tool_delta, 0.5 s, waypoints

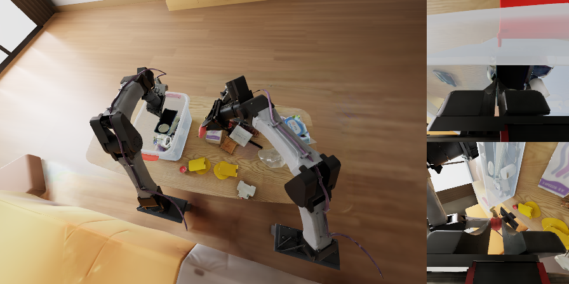R -88 506 310, -82 55 16, 53 84 -12, 24. L -358 622 465, -5 97 24, 97 10 -21, 2. Camera 728, -10 90 42, 99 11 0

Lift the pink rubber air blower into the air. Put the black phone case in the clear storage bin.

R501504503499499501476 L501501498499501500498
